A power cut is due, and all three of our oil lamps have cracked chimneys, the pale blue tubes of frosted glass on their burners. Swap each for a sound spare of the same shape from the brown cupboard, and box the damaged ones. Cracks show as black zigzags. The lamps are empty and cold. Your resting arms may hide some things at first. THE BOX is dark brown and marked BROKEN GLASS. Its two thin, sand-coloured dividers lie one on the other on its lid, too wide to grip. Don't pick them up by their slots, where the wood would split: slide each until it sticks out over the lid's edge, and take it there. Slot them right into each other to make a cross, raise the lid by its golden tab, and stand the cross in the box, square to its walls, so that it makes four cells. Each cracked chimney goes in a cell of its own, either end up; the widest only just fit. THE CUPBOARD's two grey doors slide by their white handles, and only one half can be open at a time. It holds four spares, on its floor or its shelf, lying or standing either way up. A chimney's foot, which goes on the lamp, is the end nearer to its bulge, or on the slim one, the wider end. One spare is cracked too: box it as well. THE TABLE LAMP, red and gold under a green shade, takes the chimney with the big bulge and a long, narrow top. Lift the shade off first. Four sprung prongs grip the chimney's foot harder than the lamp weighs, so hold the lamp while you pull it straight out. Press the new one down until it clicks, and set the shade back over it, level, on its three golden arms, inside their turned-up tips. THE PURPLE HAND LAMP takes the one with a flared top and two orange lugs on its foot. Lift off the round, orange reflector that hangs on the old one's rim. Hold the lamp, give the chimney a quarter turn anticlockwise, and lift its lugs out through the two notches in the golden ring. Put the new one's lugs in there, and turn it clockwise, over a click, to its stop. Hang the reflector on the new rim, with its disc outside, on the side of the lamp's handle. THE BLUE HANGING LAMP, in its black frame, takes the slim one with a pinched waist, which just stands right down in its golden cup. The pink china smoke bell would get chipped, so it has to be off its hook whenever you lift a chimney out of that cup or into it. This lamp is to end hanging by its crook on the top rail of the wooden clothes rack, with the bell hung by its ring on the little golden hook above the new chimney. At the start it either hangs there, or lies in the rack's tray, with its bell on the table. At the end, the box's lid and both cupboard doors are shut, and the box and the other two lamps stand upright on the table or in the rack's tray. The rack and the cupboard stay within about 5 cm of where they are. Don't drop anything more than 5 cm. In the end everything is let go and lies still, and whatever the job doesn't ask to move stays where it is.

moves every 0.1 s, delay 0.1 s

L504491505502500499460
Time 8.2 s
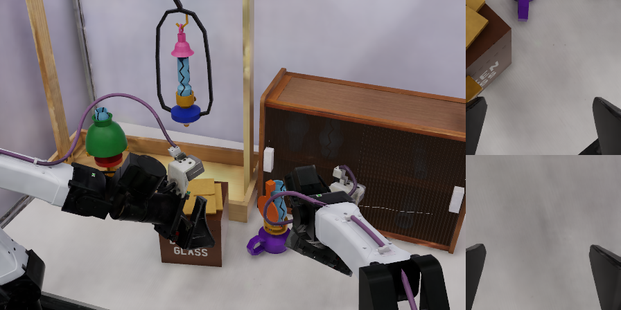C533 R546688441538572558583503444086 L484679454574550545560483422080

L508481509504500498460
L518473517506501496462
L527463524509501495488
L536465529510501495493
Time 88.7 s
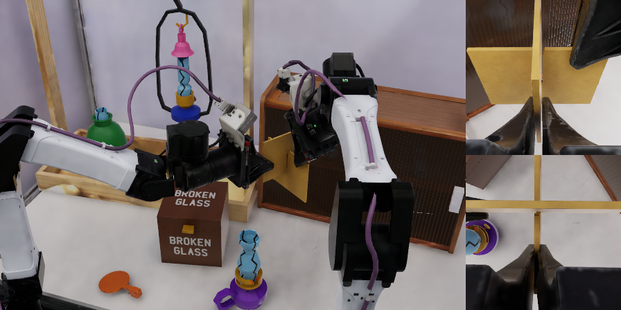C533 R531649469458569559582500558004 L519649471582505557557498418004

L501514500
L500511500
L500508500
L500508500
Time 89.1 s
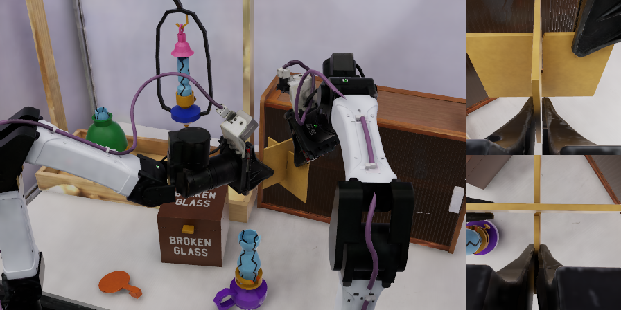C533 R531649469458569559582500558004 L519652471582505557557499418004

L500511500
L500511500
L500512500
L500512500
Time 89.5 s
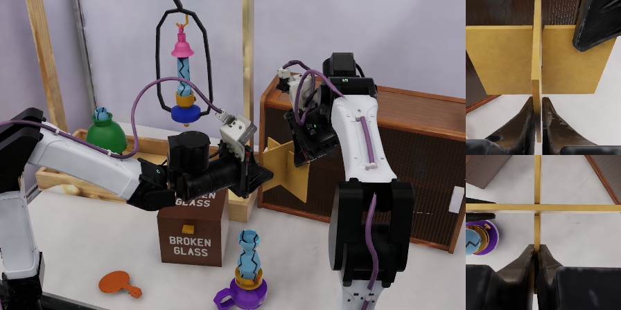C533 R531649469458570559582501557004 L519654470582505556557498418004

L500512500
L500513500
L500514500
L500511500
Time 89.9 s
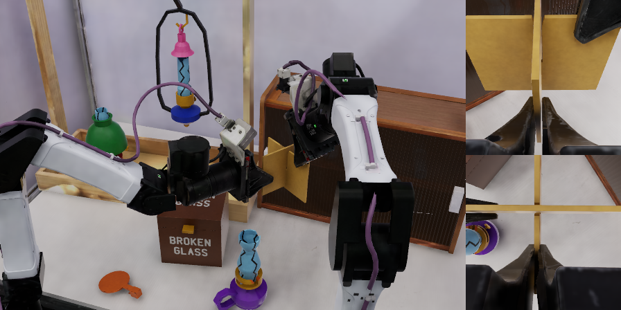C533 R531649469458570559582501557004 L519657470582505556557498418004

L500508500
L500505500
L500504500
L500504501
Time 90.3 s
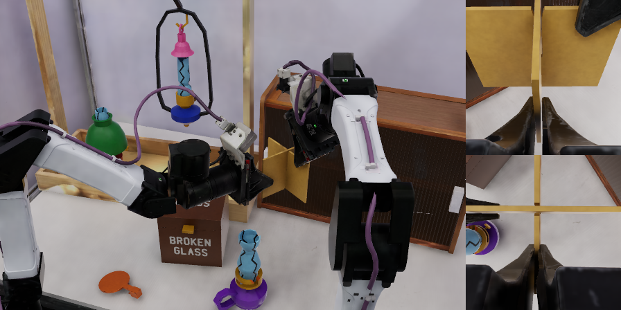C533 R531649469459570559582501557004 L519658470582505556557498418004

L500503501
L500503500
L499502500
L500502500
L500502500
L500502500
hold
L500502500
L500502500
L500502500
hold
L499502500
L499502500
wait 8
L500502500500499501521
L500502500500499501521
L493501495500499501519
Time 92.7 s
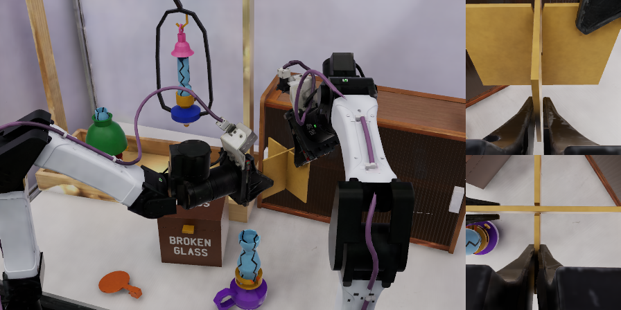C533 R531649469459569559582500557004 L519660470582508557557500418023

L486495490
L479492487499499497500
L474482486499498495500
L471474492496493494521
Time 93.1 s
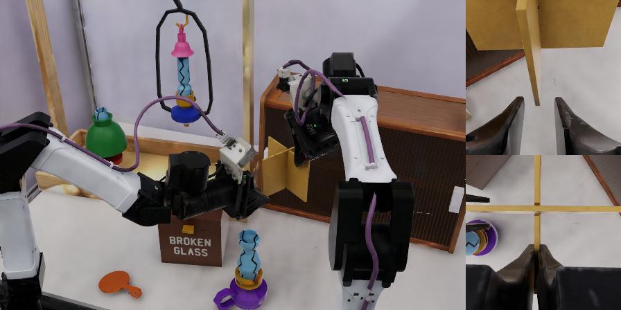C533 R531649470459569559582500557004 L513666467581514557557503418024

L469475496492489495521
L466483500488484497515
L463493501485480500500
L461500500484478502500
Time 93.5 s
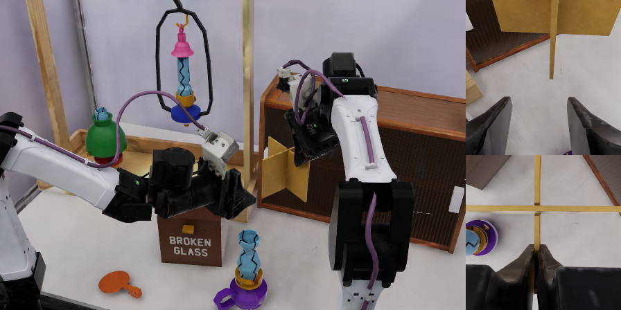C533 R531649470459569559582500557004 L504663465574518565566498425044

L460502498483477502500
L462500497484476501500
L463499496486474499500
L464504496488472498500
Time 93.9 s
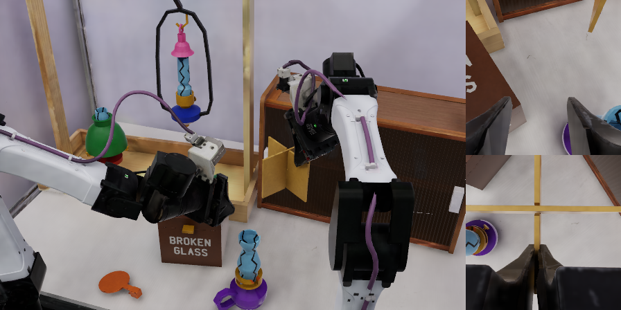C533 R531649470459569559582500557004 L493668463558534574580495440044

L464511496490471498500
L466517498495470498500
L469521500499470498500
L477514502502476497500
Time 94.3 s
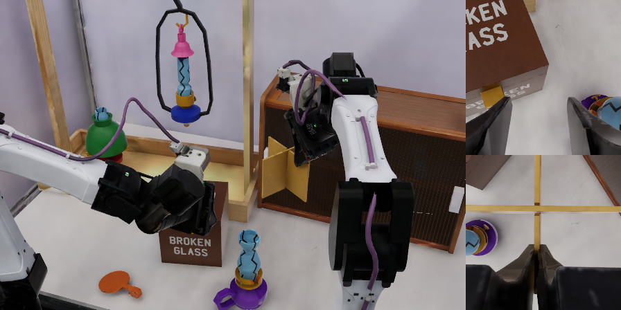C533 R531649470459569559582500557004 L482678459535543583593497463044

L481510505506479496500
L485503507508482494500
L489501507510483494500
L492500506509486494500
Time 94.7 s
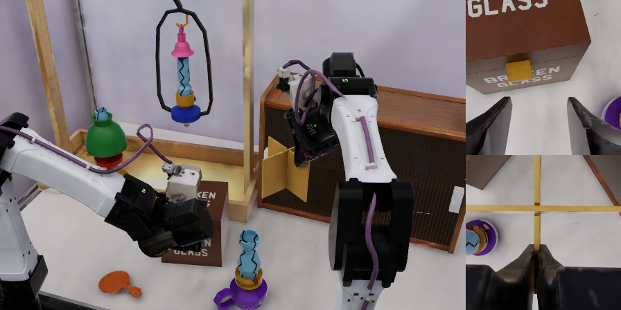C533 R531649469459569559582500557004 L476685460521539590597501477044

L495497507509488494500
L497494507509491494500
L499492507509493494500
L500492506508494495500
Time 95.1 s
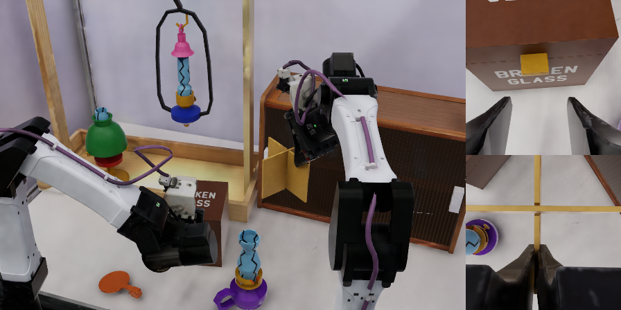C533 R531649469459570559582500557004 L474688460515535593599501484044

L500493505508494496500
L500494505508494497500
L502492505508496496500
L503489504507497496500
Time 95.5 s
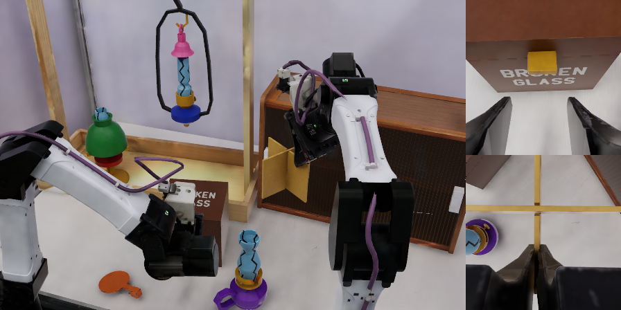C533 R531649469459570559582500557004 L473690461511532594599503488044

L504486504506498495500
L504487504505498496500
L505487503504499496500
L505487503504499496500
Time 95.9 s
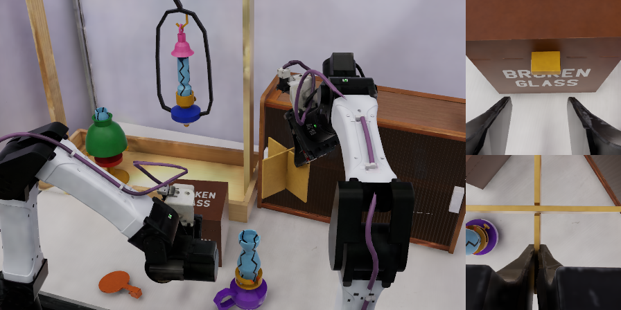C533 R531649469459570559582500557004 L473689461510530595599502489044

L505488503504499496500
L503491502503499497500
L501495501
hold
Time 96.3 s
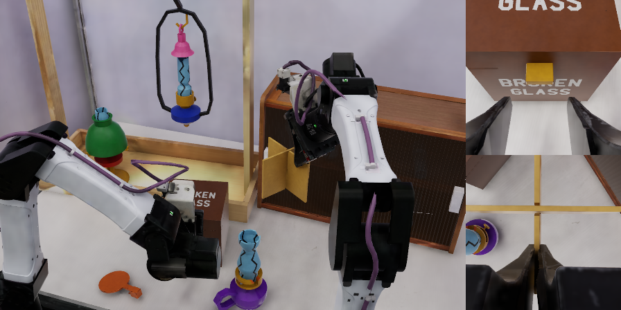C533 R531649469459570559582500557004 L474686462510526596599499490044

hold
L499502500
L500502499
L500502499
L500502500
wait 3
L500503505
L500505510498500501500
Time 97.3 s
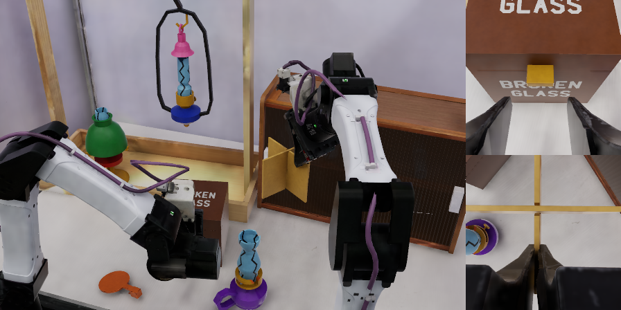C533 R531649469459570559582500557004 L475686462511526596599499489044

L500507515
L500506519
L501504518
L503502516498501498500
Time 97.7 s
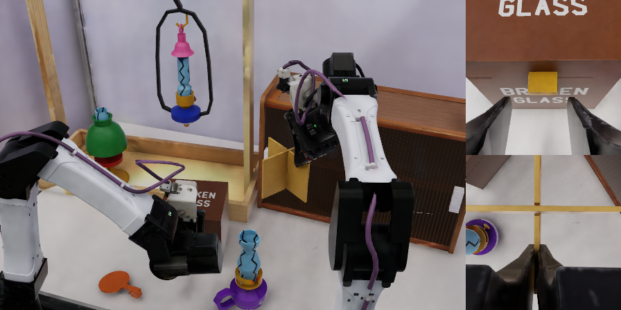C533 R531649469459570559582500557004 L474689466508526596600503491044

L504501509497502498500
L504500505497502498500
L503499502497502498500
L501499501497502498500
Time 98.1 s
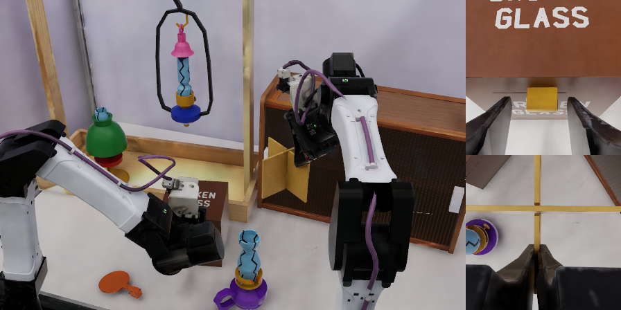C533 R531649469459570559582500557004 L475689468509525596599503490044

L499500501497501498500
L499500501497501498500
L499500501497500498495
L500501501498500499495
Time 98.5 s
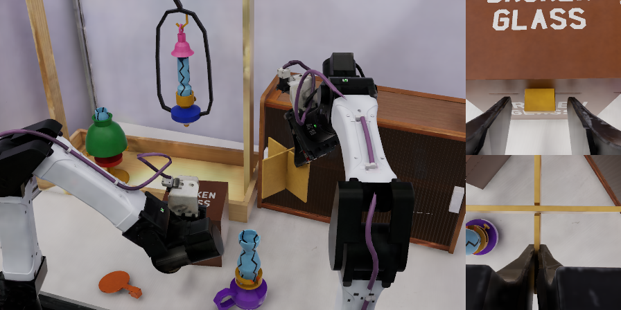C533 R531649469459570559582500557004 L475689469510527596599501489044

L500501500499500500495
L500501500500500500495
L499501500500500500495
L499500500500500500495
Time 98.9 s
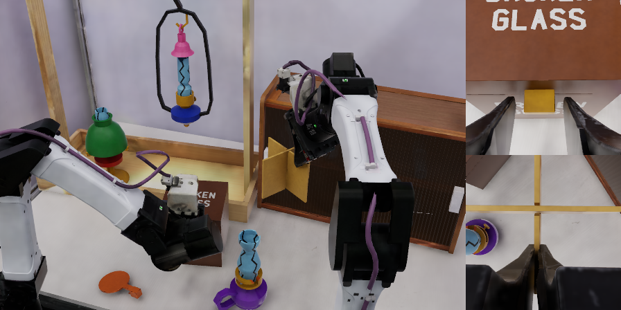C533 R531649469459570559582500557004 L475689469511528595599501489035

L499500500500500500495
L500499500500500500495
L500499500500500500495
L500499500501500500495
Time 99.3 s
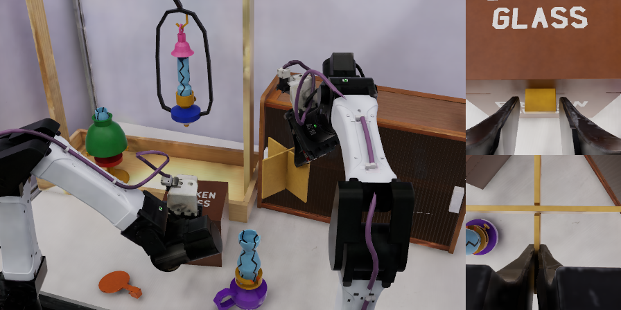C533 R531649469459570559582500557004 L475689469511528595599501489030

L500499500500500500495
L500499500500500500495
L500499500501500500495
L499499500501500501495
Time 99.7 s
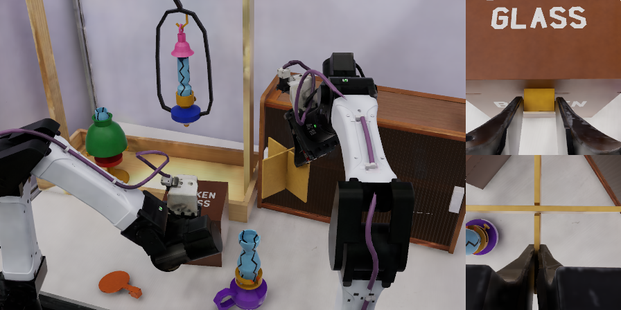C533 R531649469459570559582500557004 L475689469511528595599500489024

L499499500501500501495
L499499500501500501495
L499499500501500501495
L499488502499500501508
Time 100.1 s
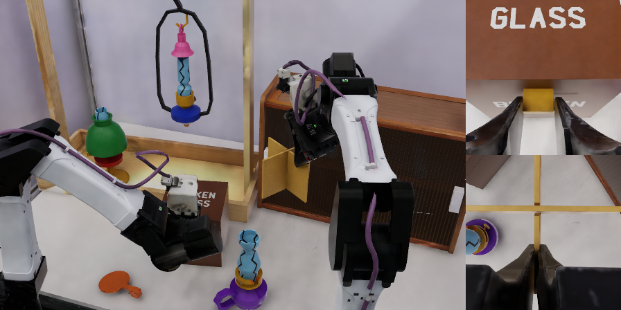C533 R531649469459570559582500557004 L475689469511528595599500489024

L499477504498500501500
L500464508496500501500
L502455512494500501500
L503453517493500501500
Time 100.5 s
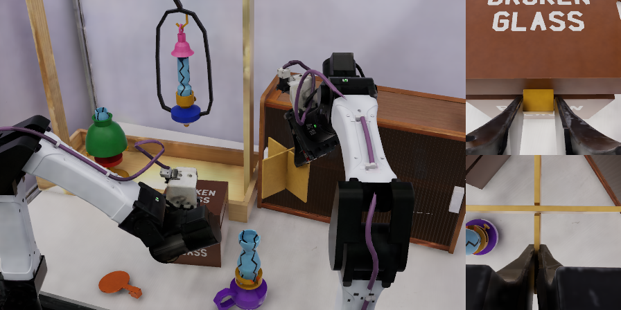C533 R531649469459570559582500557004 L475682470511531594599500488024

L503456520493500502500
L503460524493500502500
L504463526493500502500
L504466530492501502500
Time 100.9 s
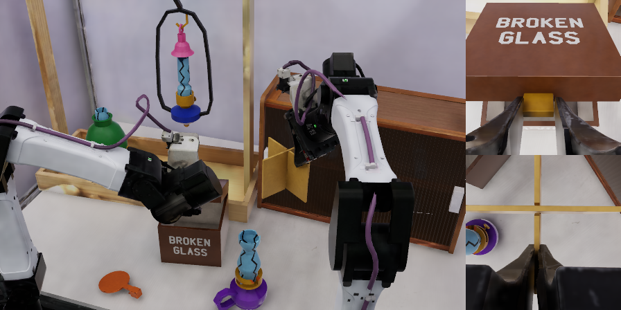C533 R531649469459570559582500557004 L476668478510538592599499489024

L504468532492501502500
L505472535492502502500
L505476537492502503500
L508481539493502503500
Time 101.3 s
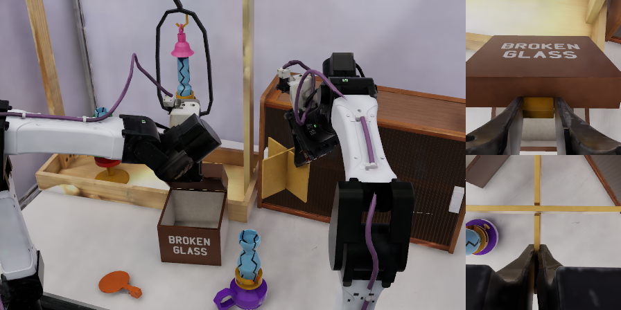C533 R531649469459570559582500557004 L476658489509545589600498491024

L511485540493503503500
L511491541492503503500
L511494542492503503500
L511499540492503503500
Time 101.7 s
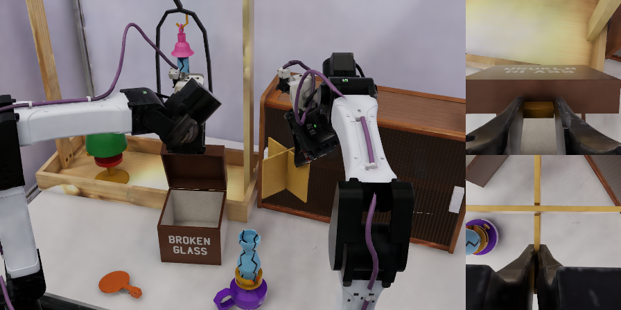C533 R531649469459570559582500557004 L478654502508550586600499491024

L510503537493503502500
L509505530493503502500
L508507525494503502500
L508508522494503502500
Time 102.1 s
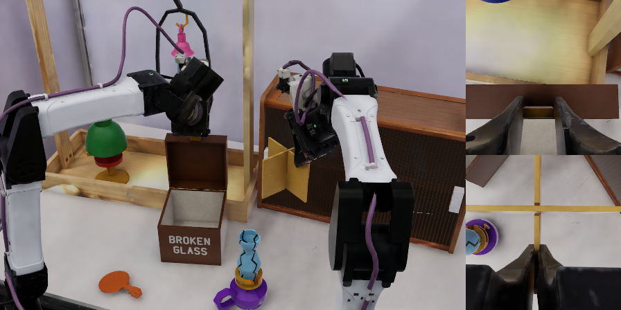C533 R531649469459570559582500557004 L479653511508554584600500491024

L508509520495503501500
L508510519495503501500
L508510518496503501500
L507510513496502501500
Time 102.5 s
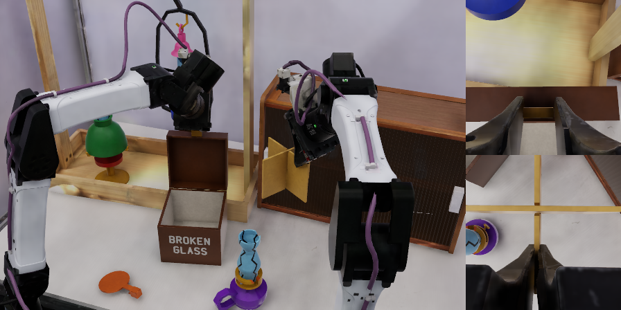C533 R531649469459570559582500557004 L479654516508557582600500490024

L507509508497502501500
L506508505497502501521
L506508504498502501521
L507507504498502500517
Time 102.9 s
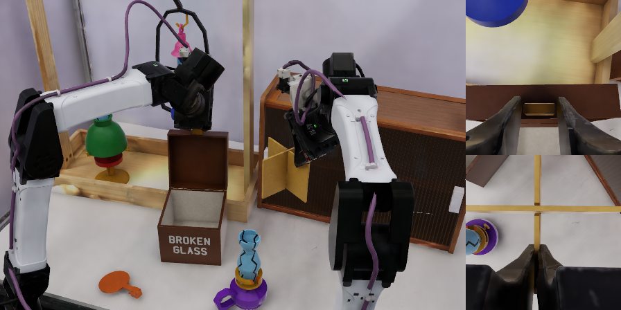C533 R531649469459570559582500557004 L479655517507558581599502490044

L509505504
L509504504
L508501503
L506501501
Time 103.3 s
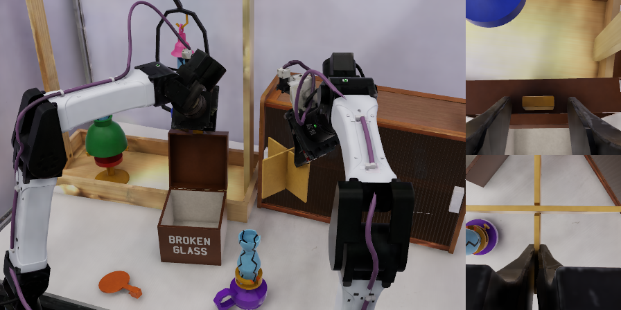C533 R531649469459570559582500557004 L480656518508559581599502489045

L505496498
L504491494
L502485491
L499480488
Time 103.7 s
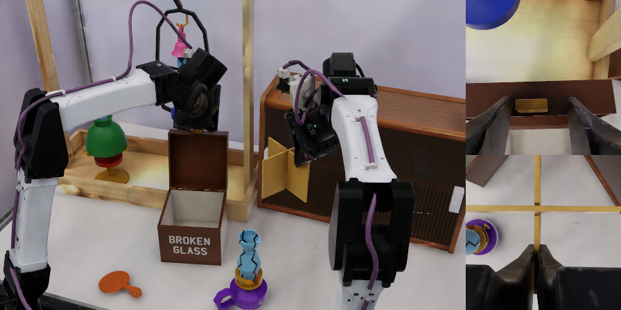C533 R531649469459570559582500557004 L481654518509559580599501488045

L497480487
L498481486
L498488488
L497494491
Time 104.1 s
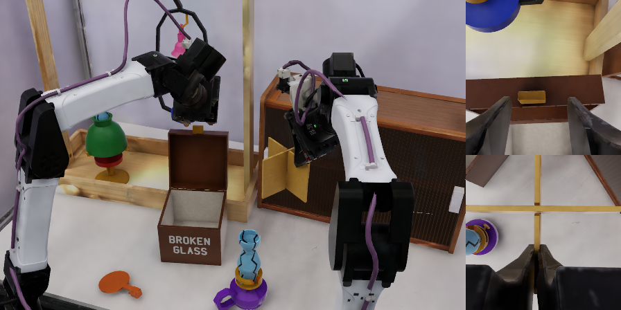C533 R531649469459570559582500557004 L481649516511558581599500487045

L497499494
L497500495
L498499495
L499498496
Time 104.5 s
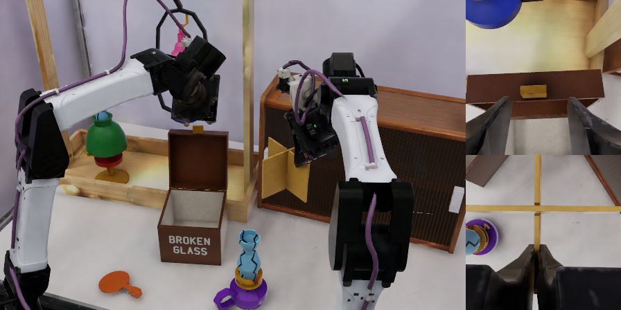C533 R531649469459570559582500557004 L481649515510559580599501487045

L499498497
L498497498
L497497500
L497497501
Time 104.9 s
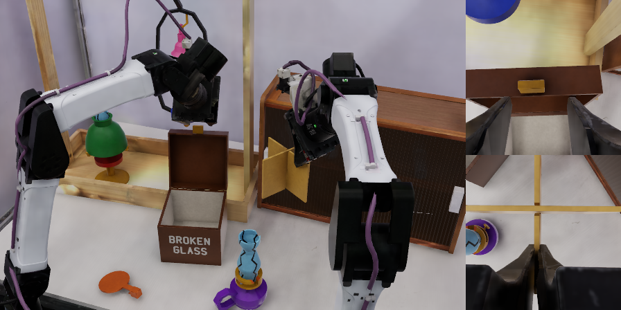C533 R531649469459570559582500557004 L481649514509559580599501489045

L498497500
L499498500
L499498500
hold
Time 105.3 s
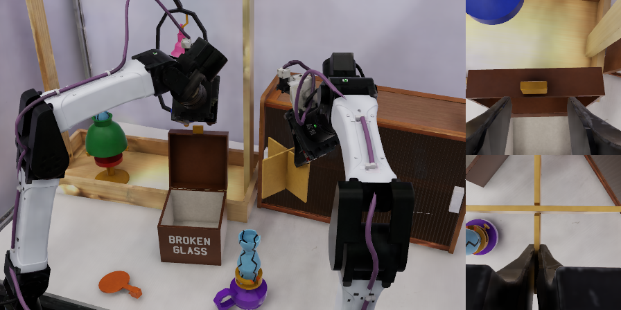C533 R531649469459570559582500557004 L480649514508559580599501489045

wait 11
L494500496500502499500
L489502492501505499500
R487505505499503500497 L482505487501508499500
R474510510497505499497 L481506485502510499500
R473511512497505499497 L489505490502509498500
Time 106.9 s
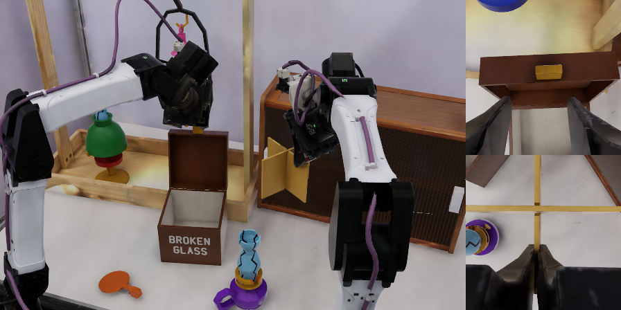C533 R528649469459570558582501557004 L475650509512559580599501485045

R469514514497508498497 L489508491502510498500
R471515515498512498497 L488513491501512499500
R467513515500514497497 L484518487501513500500
R461512513501514498497 L480516484502515499500
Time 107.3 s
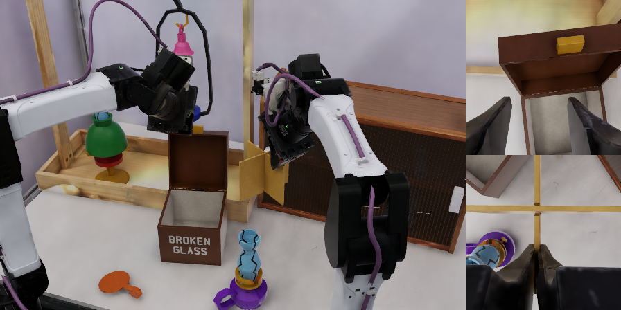C533 R514652471461572558584502555004 L466653504519558579597501476045

R463514513501516499497 L479513482503517498500
R465514514501517499497 L478513481503517498500
R466515514502517500497 L478513480503518498500
R466515515503517501497 L479515479503519499500
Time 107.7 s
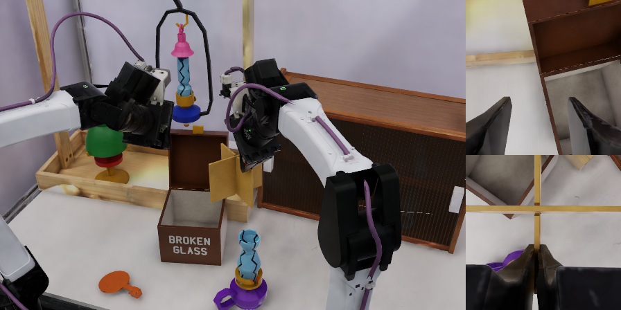C533 R502655472466573559588502548004 L457654497529555578594499465045

R469513515504517501497 L480517479502520499500
R472514515504515501497 L480518478502520500500
R475515515504514501497 L480519477502521500500
R479515515504513501497 L481520477502521501500
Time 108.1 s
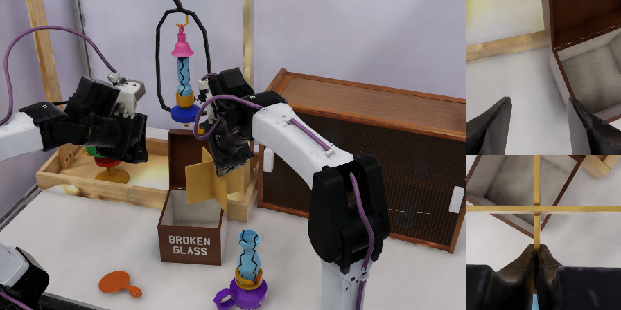C533 R490659474470572563591503540004 L446657490541552575588498453045

R481515514504512500497 L480521476501521501500
R483514513504510499497 L482521476501521502500
R486514512504509499497 L485523477499521503500
R490511511504508498497 L490524479498519504500
